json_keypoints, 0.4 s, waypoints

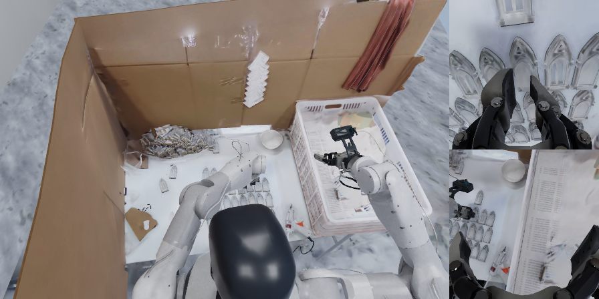R 455 -344 384, 77 21 -60, 26 -97 -2, 126. L 503 -68 28, 14 1 -99, -2 -100 -1, 16. Camera -90 34 1214, 56 1 -83, 0 -100 -1
{"right": {"points": [362.6, -370.2, 455.5, 436.6, -273.8, 385.0, 474.0, -415.1, 382.6]}, "left": {"points": [486.8, -68.9, 146.8, 503.1, -86.4, 27.8, 503.7, -50.0, 28.1]}}

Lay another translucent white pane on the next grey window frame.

{"left": {"points": [484.8, -69.6, 142.0, 501.2, -95.8, 23.3, 502.0, -44.4, 23.2]}}
